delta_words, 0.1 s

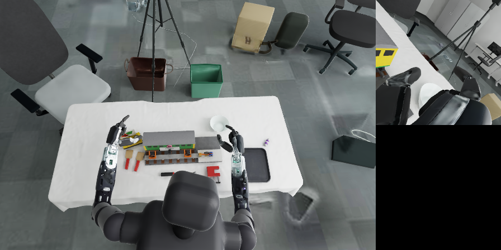R 200 994 480, -59 14 79, 61 -57 55, 52, tips 17 5 127, 21 84 148, 6 39 86, -11 34 83, -29 33 81. L -255 950 487, 71 19 67, -51 -52 68, 97, tips -35 -22 121, -43 99 140, -11 34 85, 6 36 82, 22 39 80. Camera 1197, 1 89 46, 100 -2 0

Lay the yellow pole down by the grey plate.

R left 24 down 10 near 17 tipnear 4 ccw 3 tipright 4 close 9t500503500i500497500
